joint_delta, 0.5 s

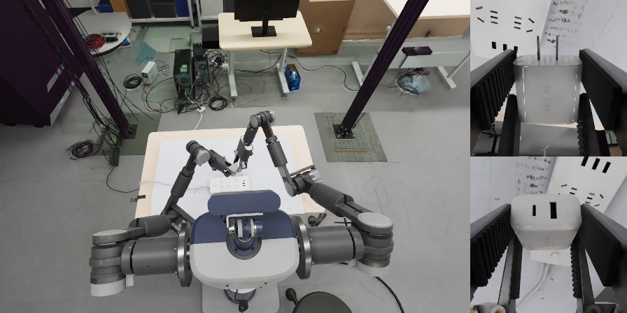R joints -43 106 76 -71 16 118 103, 493 -17 122, -8 23 -97, -96 -27 1, 48. L joints -114 -108 128 -103 -18 106 -157, 485 13 103, 13 -48 -87, 96 26 -1, 48. Camera -159 29 1236, 54 -3 -84, -6 -100 -1

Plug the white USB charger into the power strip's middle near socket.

R500500500500500500500456 L500500500500500500500515
